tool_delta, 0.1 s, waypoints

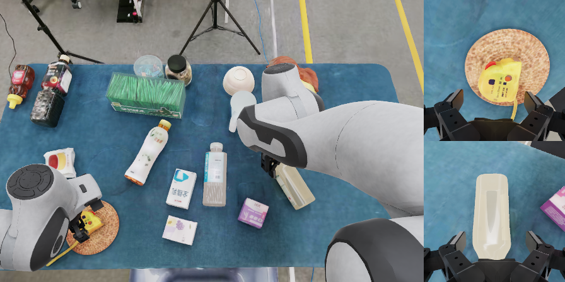R 225 776 222, 23 86 -46, -89 -1 -46, 85. L -369 773 74, -19 98 -10, 57 3 -82, 85. Camera 846, 0 93 37, 100 -1 0

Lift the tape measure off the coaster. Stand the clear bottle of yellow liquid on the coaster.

R492495527501499501500 L511504523497502502500
